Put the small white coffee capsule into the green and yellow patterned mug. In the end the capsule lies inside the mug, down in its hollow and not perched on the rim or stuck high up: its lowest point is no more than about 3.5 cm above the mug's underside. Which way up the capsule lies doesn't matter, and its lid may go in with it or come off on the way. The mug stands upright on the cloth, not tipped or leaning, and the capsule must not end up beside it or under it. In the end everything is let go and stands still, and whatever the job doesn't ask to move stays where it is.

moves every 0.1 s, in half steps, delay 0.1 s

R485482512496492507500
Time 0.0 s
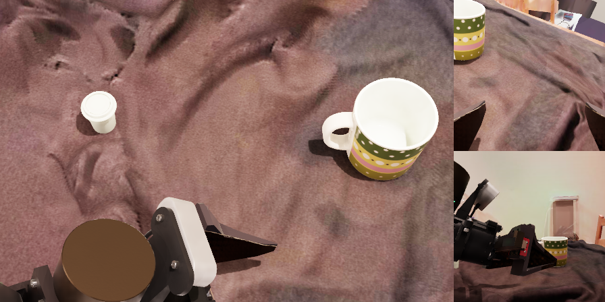C563 R516642290589539523533479408088

R470464526493486514500
R455460541491480521500
R445472543488478526500
R446482539488480526500
R444488541490482525500
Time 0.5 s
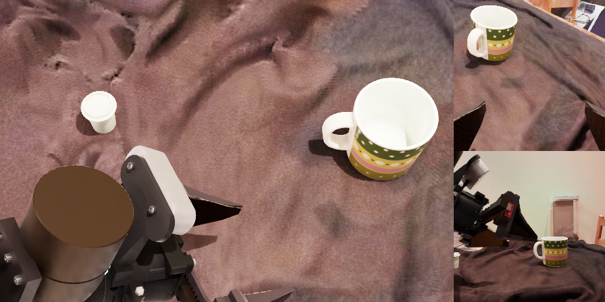C563 R509633297581550531546479414088

R441488544490480525500
R445486543491482523500
R443490544491482523500
R440492546491482523500
R441492544491482521500
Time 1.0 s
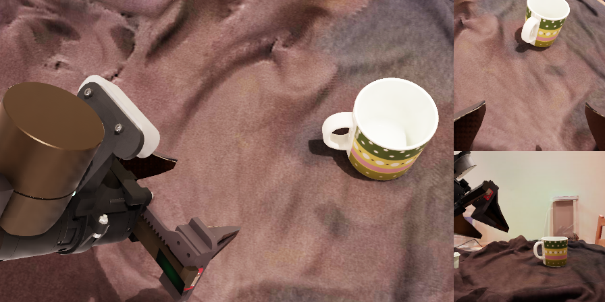C563 R496630308565566537562481424088

R441496544491482523500
R439498545491482523500
R441498544493484522500
R441502544491482523500
R441504544491482523500
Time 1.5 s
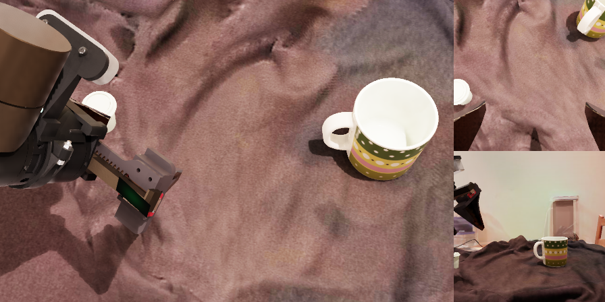C563 R481630320545579541577488438088

R444506541493484520500
R463502526495492514500
R472502520497494511500
R472502522497492511500
R473504523499492511500
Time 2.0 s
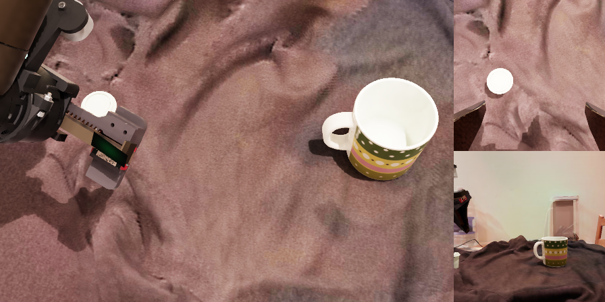C563 R472631326533585540584493446088

R476502519498494509500
R481500515498496507500
R483498515500496506500
R485500512500496506500
R486500512500496506500
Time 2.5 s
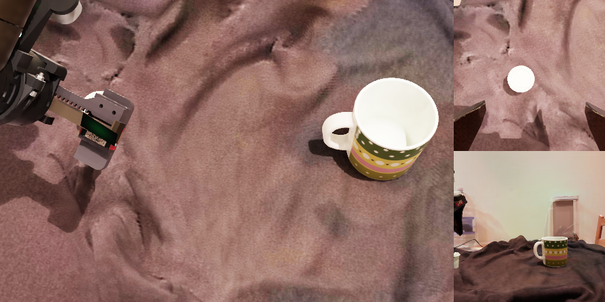C563 R468632330526588540587497450088

R485500512500496506500
R486498512500498506500
R492496508
R497496505
R499496502
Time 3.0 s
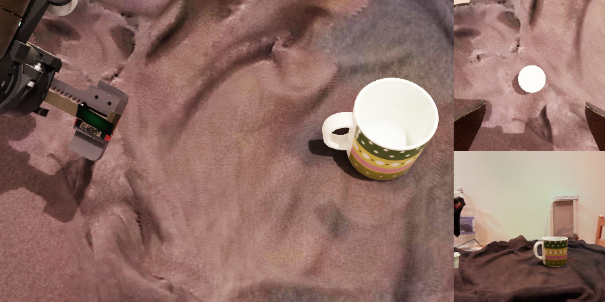C563 R466633332522589539588499452088

R499496502
R499496502
R499496502
R499496502
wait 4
R503522514500500500470
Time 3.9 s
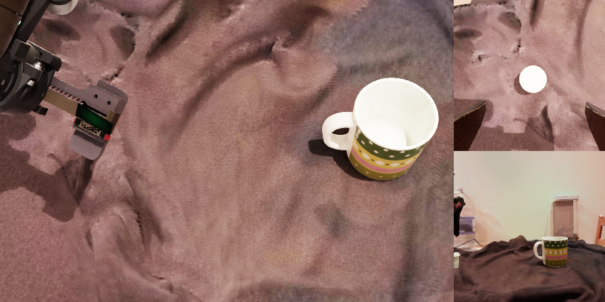C563 R465633332522589540588500452088

R509546527500500500470
R512558532501500498482
R513552528
R512540524
R513532517
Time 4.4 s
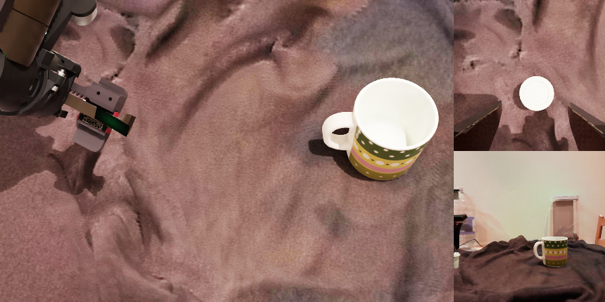C563 R467643337521589540588501452058

R509528512
R508524508
R508520506
R505518505
R505516505
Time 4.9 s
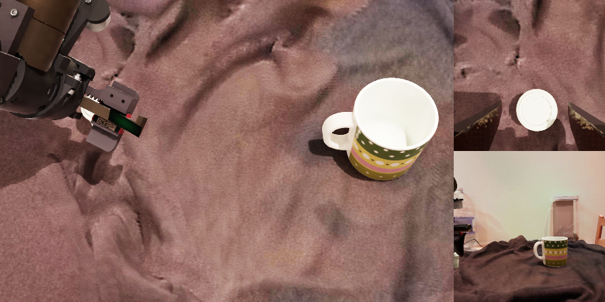C563 R469648340521589540588501452058

R505516505
R505518505
R505512505
R504506501
R504502499
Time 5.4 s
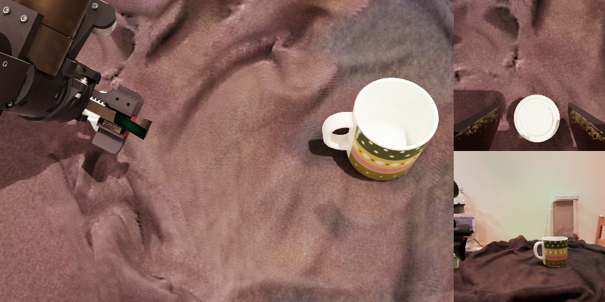C563 R469651341521589540588501452058

R504502499
R504502499
R504502499
R504502499
R504502499
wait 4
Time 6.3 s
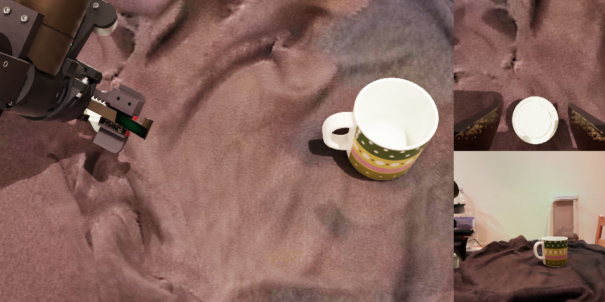C563 R470651341522589540588500452058

R500502500498498500460
R500502500498498500460
R500500500500500500460
R498498500500500500466
R500498500500500500466
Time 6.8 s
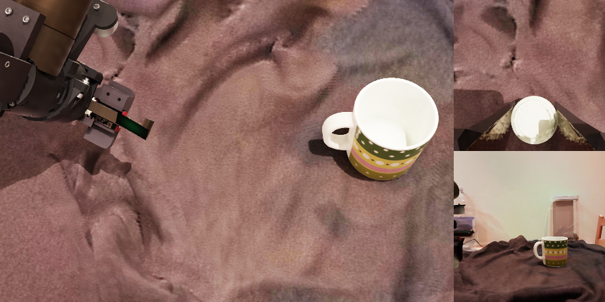C563 R470651341522589540588500452034

R500498500500500500466
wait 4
R500480500
R500460500
R508434498
R513422493
R515428488
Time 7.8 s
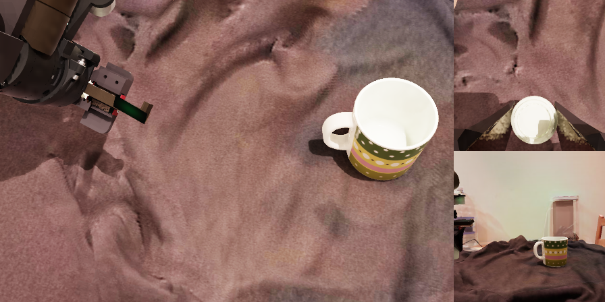C563 R471643341523589540587499452034

R516438483
R508466490
R499488496
R494500501
R497498503
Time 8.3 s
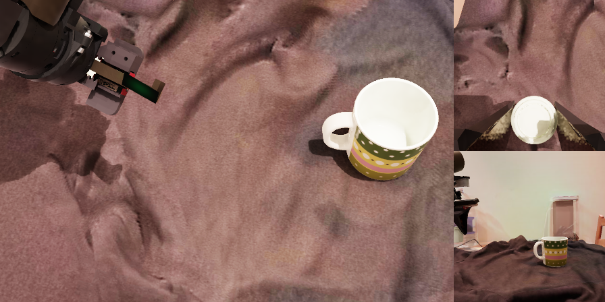C563 R474633339523589539587499451034

R497498503
R497498503
R497498503
R497498503
R497498503
R497498503
R497498503
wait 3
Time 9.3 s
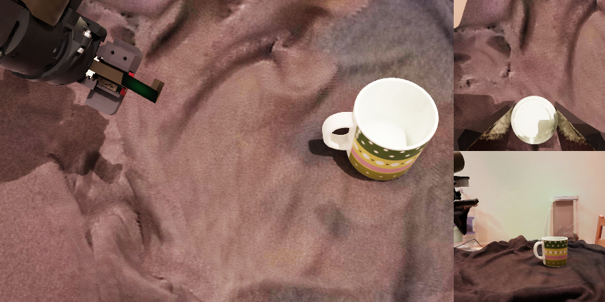C563 R474633339522589539588499452034

hold
R531492498500506500490
R559486495500512500490
R562488490500512500490
R559494489498512500490
R564494492499514502490
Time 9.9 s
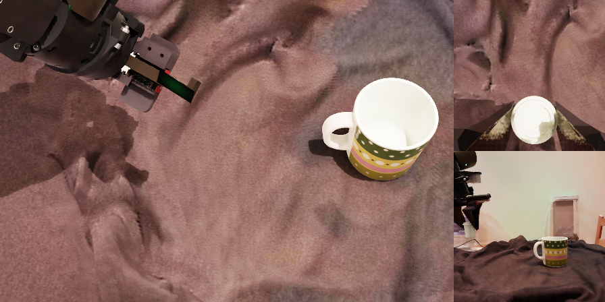C563 R484630338525589539584499446034

R574494489498516500490
R549498491498510500490
R547500492499510502490
R560498491499512502490
R575498487498516500490
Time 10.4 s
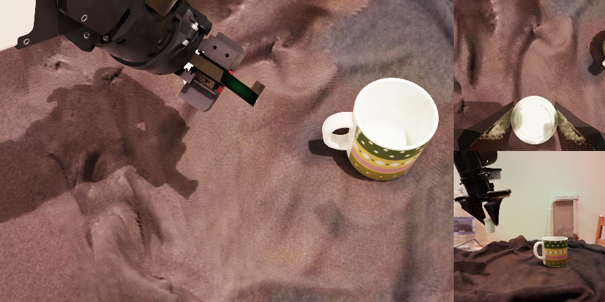C563 R498627337529589536578500438034

R549502491498510500490
R547504492498510500490
R562502490499514502490
R578502488498516500490
R551506489499512502490
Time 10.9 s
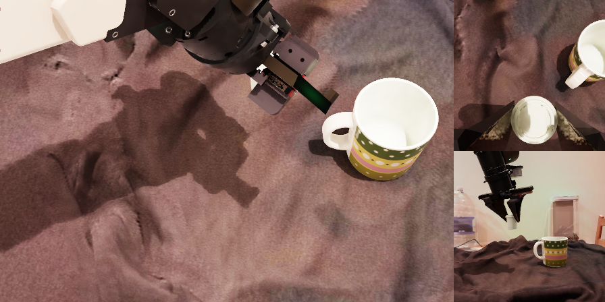C563 R514625335533588534572500430034

R547508490499512502490
R560506491499516502490
R571508488499518502490
R551510489499514502490
R541512490499512502490
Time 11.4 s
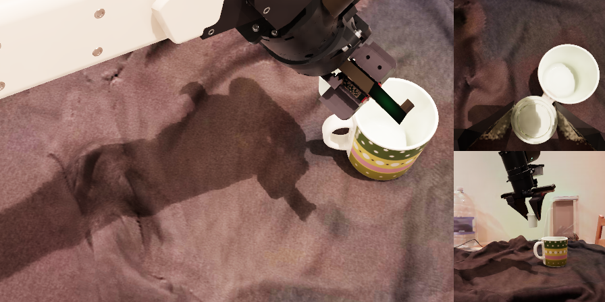C563 R528625334536588531564500423034

R537512492499510502490
R537512492497510503490
R530514490497510503490
R525512492496508501490
R519512493498506500490
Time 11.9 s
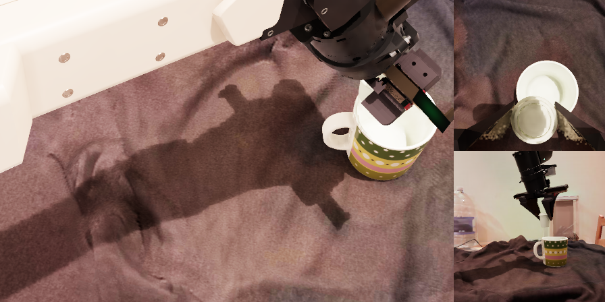C563 R537625333538588529560500420034

R517512494498506500490
R517512494499506502490
R519512493499508502490
R517514494497508503490
R511514495497506503490
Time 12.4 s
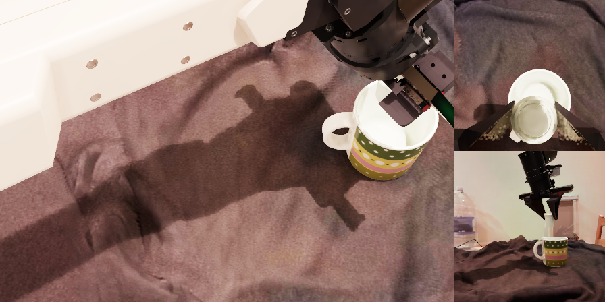C563 R541625333539588528557501418034

R504514493
R503512495
R503510495
R503512495
R501512496
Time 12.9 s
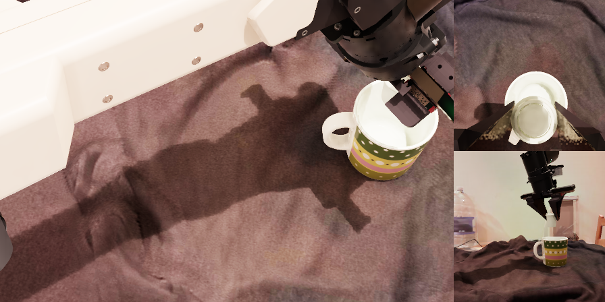C563 R542625332539588527557500418034

R501512496
R503512495
R503512495
R503512495
R503512497
R501512498
R503512495
R503512495
R506534500
R510556506495502505490
R514568507495502505490
R510562506495502505490
R512546507
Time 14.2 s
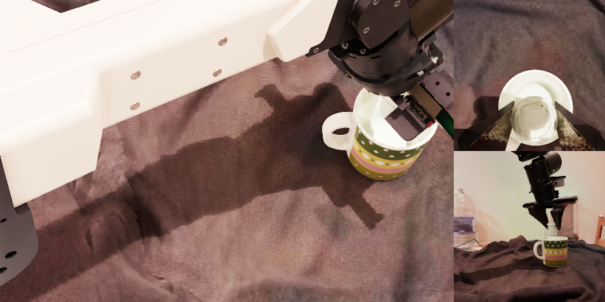C563 R543634333536590525557500418034

R510540506
R509534504
R507530502
R504532501
R504530501
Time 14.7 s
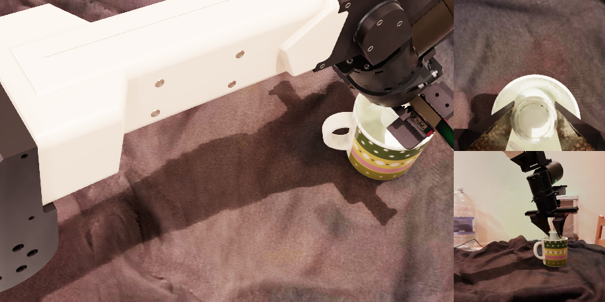C563 R545639334536590526557500418034

R506530500
R506530500
R504526501
R504518499
R502514500
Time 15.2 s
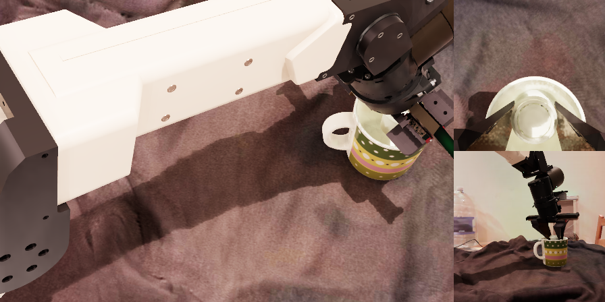C563 R545643335536590525557501418034

R501514498
R501514498
R501514498
R501514498
R501514498
R501514498
R501514498
R501514498
R501514498
R501510498
R500508498
R500508498
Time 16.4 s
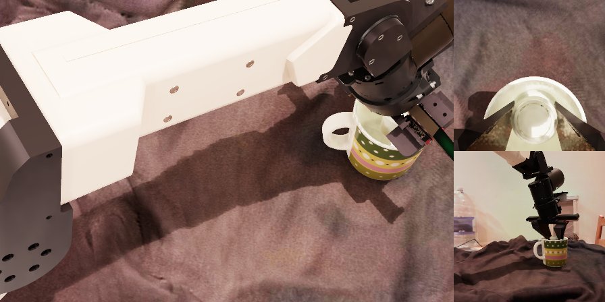C563 R545644335536590525556500417034

R500506498
R502504500
R502504500
R502504500
R500506498
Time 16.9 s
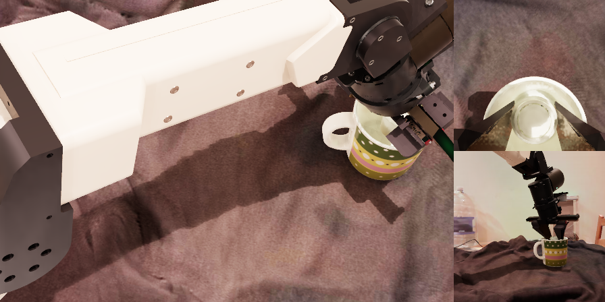C563 R546644335536590525556500417034

R500506498
R500508498
R500508498
R500506498498502500514
R500506498498502500506
R500506498
R500506498
R500508498
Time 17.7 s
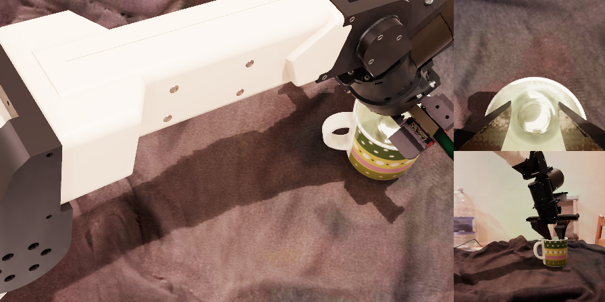C563 R546644335536590525556500417041

R500506498
R500506498
R492480494
R487450489
R477422481
R469410477
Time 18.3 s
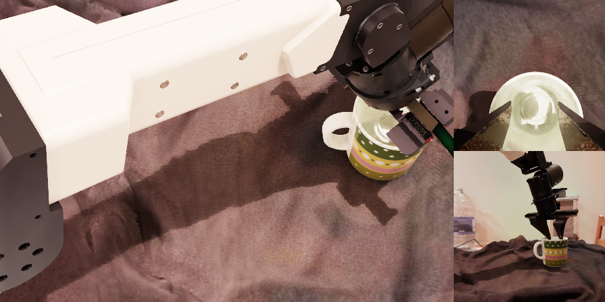C563 R544638334536590525556500417040

R464430474498502500540
R463452470497502503540
R478480479497502503533
R491494490499500502514
R499506494499500502505
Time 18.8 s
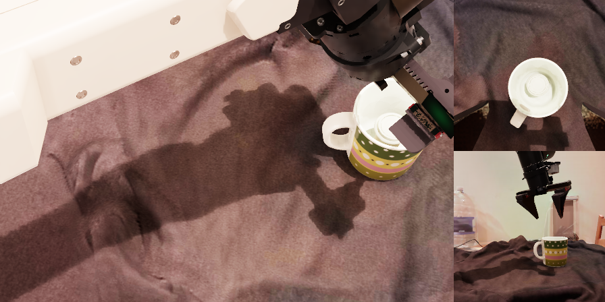C563 R538624330537590525556500417084

R499506494
R499504496
R497506497
R498506499
R500504498
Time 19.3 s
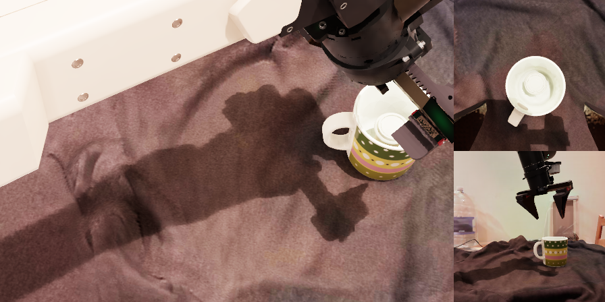C563 R538624329536590524556500417087

hold
hold
hold
hold
hold
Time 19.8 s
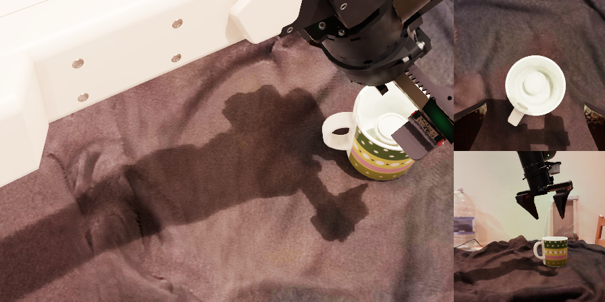C563 R538624329536590524556500417087

hold
hold
hold
hold
hold
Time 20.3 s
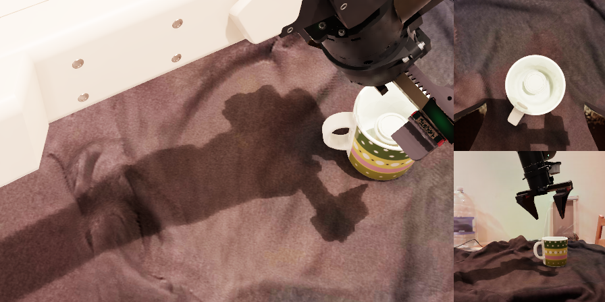C563 R538624329536590524556500417087

hold
hold
hold
hold
hold
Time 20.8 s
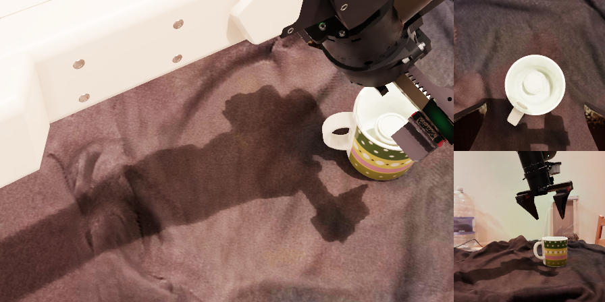C563 R538624329536590524556500417087

done
